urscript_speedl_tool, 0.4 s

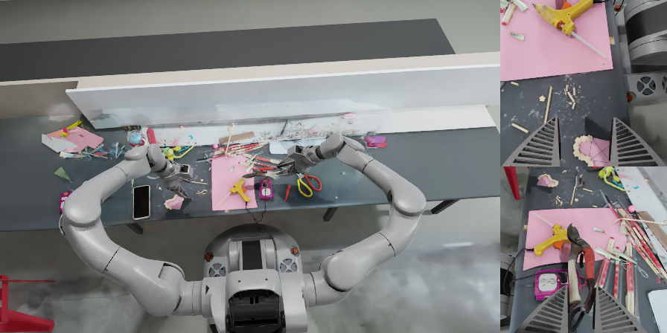R 112 1219 636, -61 79 10, 8 -6 99, 32. L -305 1230 551, 21 98 4, -4 5 -100, 65. Camera 1358, -2 88 47, 100 2 0

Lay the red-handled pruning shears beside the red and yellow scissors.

speedl(in_tool([-0.100, 0.022, -0.056, -0.11, 0.05, 0.14]), a=5) # right
rq_move(255) # right
speedl(in_tool([-0.088, 0.038, 0.013, 0.01, -0.08, -0.22]), a=5) # left
rq_move(105) # left
